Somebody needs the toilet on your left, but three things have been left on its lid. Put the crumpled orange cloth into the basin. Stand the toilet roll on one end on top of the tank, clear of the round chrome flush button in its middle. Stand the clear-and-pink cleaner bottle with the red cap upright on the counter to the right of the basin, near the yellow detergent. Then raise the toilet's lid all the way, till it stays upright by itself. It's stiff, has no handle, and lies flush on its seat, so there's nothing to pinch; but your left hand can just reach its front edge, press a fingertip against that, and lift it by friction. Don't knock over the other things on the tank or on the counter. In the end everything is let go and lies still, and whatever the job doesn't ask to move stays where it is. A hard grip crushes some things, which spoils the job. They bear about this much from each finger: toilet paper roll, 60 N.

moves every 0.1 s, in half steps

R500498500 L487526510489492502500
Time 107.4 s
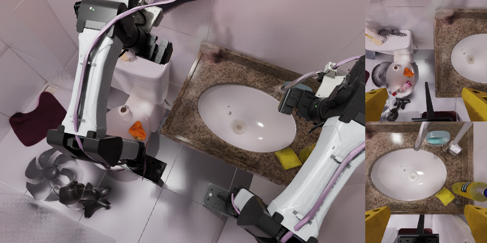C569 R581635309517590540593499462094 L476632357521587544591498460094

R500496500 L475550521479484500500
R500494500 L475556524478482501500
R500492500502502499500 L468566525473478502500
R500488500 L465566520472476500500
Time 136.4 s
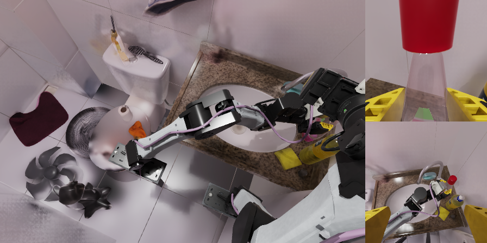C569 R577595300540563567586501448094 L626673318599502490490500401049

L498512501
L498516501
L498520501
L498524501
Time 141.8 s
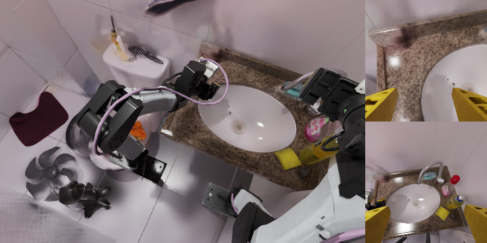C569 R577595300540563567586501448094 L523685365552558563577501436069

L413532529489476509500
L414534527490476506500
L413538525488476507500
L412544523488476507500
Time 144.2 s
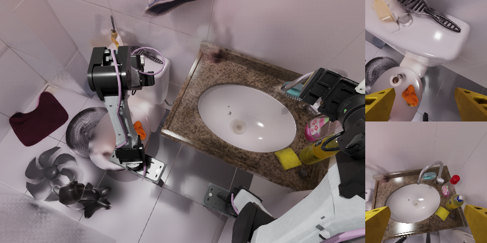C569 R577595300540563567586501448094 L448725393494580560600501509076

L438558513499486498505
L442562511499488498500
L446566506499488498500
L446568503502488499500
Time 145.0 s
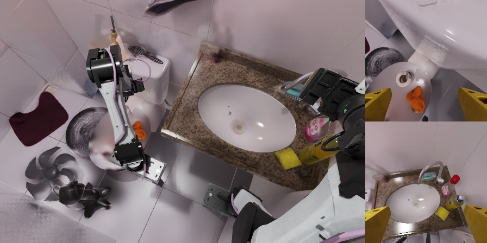C569 R577595300540563567586501448094 L430748394485581556597501525084

L459576489500492500500
L460576484500492500500
L463576480500492500500
L464578474500492500505
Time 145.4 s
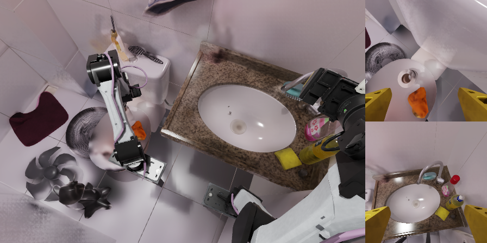C569 R577595300540563567586501448094 L425759393482582555595501530084

L467578471500492500505
L468578468500492500500
L471576461500492500500
L473576458500492500500
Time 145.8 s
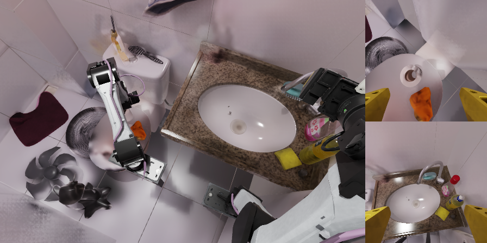C569 R577595300540563567586501448094 L419772389479582553594501535089

L474574455500492500500
L478574450499492498500
L481568451499492498500
L487558454
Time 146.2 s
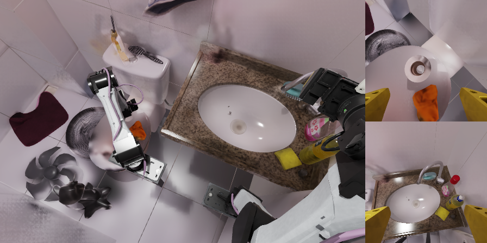C569 R577595300540563567586501448094 L414785381476583551591501542089

L491548461500496500500
L498532473
L499526475500500500505
L499522475500500500505
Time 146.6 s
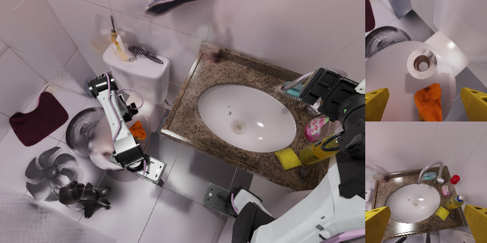C569 R577595300540563567586501448094 L413790378475582551590501544092

L499524470
L502526467496498498500
L504524467
L505522472
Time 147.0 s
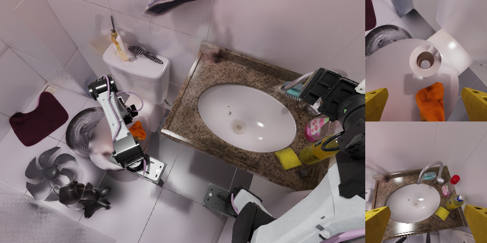C569 R577595300540563567586501448094 L413793376474582551589501545093

L504518475
L504520475
L506520474496500498500
L507516475
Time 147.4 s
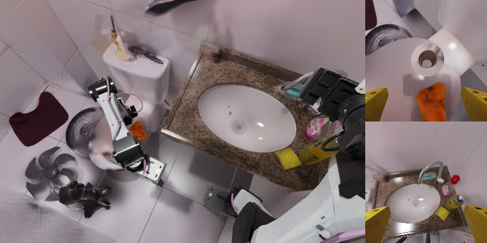C569 R577595300540563567586501448094 L412794375473582551589501546093

L509512476
L509510479
L509510479
L508510477
L508510477
L509510479
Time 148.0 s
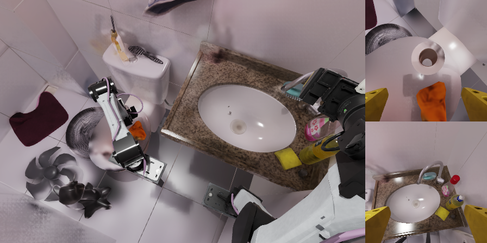C569 R577595300540563567586501448094 L412795374473582551589501546093

L508508482
L506504490
hold
hold
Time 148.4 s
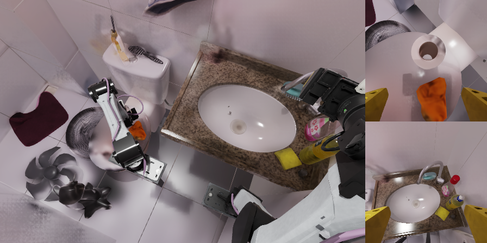C569 R577595300540563567586501448094 L413796372474583549589501545093

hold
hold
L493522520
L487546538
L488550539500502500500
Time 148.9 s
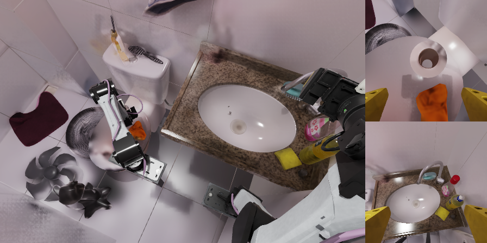C569 R577595300540563567586501448094 L411799377473581552589501545093

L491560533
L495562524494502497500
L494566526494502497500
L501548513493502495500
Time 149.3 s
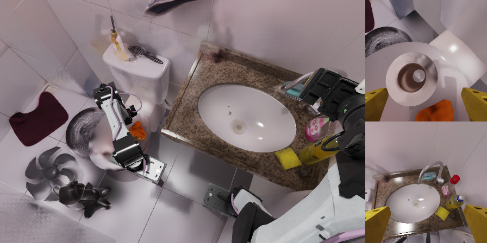C569 R577595300540563567586501448094 L408806383472580553589501545093

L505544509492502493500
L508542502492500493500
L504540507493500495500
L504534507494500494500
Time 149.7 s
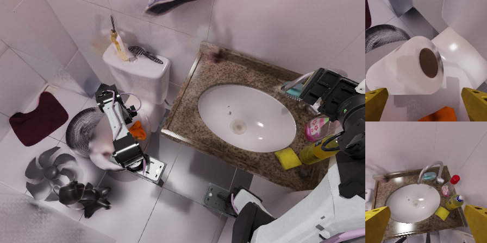C569 R577595300540563567586501448094 L407813385473581552589501545093

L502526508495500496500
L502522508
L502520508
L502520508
